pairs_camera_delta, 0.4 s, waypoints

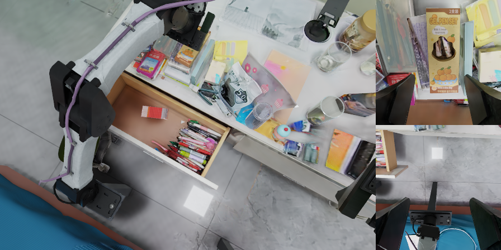R 324 146 435, 20 -17 97, 89 44 -11, 87. L -2 -255 716, 27 -21 94, 86 48 -14, 73. Camera 1028, 0 -25 -97

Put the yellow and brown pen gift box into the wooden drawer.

L: position x=+12 y=+4 z=+45 rotation rx=+0.3 ry=-0.2 rz=-0.9 grip=-1
